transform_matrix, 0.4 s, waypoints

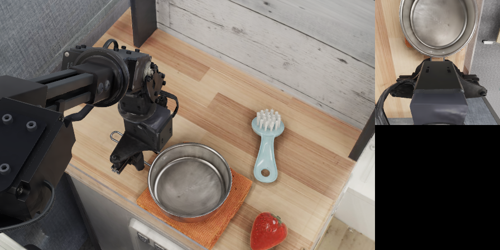R 243 71 38, -2 0 -100, -100 -4 2, 23. Camera 21 -144 596, 43 29 -85, 56 -83 0
matrix: 0.039 -0.999 -0.025 0.243 -0.999 -0.039 0.005 0.071 -0.005 0.025 -1.000 0.038; gripper: 0.023

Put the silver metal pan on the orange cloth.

matrix: 0.022 -1.000 -0.011 0.246 -1.000 -0.022 0.009 0.069 -0.009 0.011 -1.000 0.036; gripper: 0.042
